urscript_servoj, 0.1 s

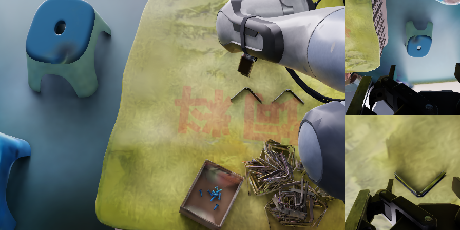R joints 14 44 -2 -90 3 134 -56, 679 -157 11, -1 0 -100, -91 41 1, 87. L joints 4 -63 7 -158 2 125 8, 349 361 394, 48 -1 -88, 1 100 -1, 88. Camera 70 3 950, 43 3 -90, 7 -100 0
servoj([0.2465, 0.7747, -0.0400, -1.5738, 0.0545, 2.3454, -0.9716]) # right
rq_move(2) # right
servoj([0.0692, -1.0938, 0.1263, -2.7601, 0.0294, 2.1756, 0.1439]) # left
rq_move(0) # left

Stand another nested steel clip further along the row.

servoj([0.2480, 0.7941, -0.0410, -1.5742, 0.0535, 2.3724, -0.9699]) # right
rq_move(0) # right
